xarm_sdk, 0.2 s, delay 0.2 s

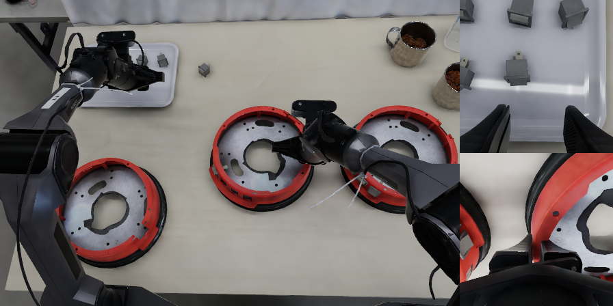R 332 -100 63, 26 -2 -97, 3 100 -1, 8. L 495 302 80, 42 1 -91, 2 -100 0, 40. Camera 0 1 853, 38 8 -92, 6 -100 -7
right.set_servo_cartesian([331.8, -99.6, 62.8, -179.5, 14.8, 178.6])
right.set_gripper_position(70)
left.set_servo_cartesian([495.3, 301.7, 79.7, -180.0, -24.6, 0.9])
left.set_gripper_position(344)

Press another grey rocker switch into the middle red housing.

right.set_servo_cartesian([328.4, -103.6, 52.8, -178.6, 13.6, 177.8])
right.set_gripper_position(0)
left.set_servo_cartesian([507.0, 310.4, 67.8, -179.8, -25.9, 3.3])
left.set_gripper_position(348)
